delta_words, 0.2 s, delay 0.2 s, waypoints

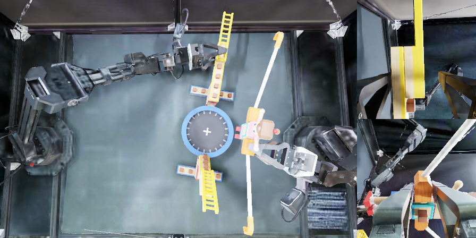R 157 529 -6, -97 -2 24, 2 -100 -3, 21. L 132 725 289, 98 -1 18, 0 -100 -5, 61. Camera 853, -1 99 11, 100 1 0

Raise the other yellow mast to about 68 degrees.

R right 0 tipaway 0 close 21 L left 3 up 25 near 7 tipaway 8 cw 3 tipright 1 open 1
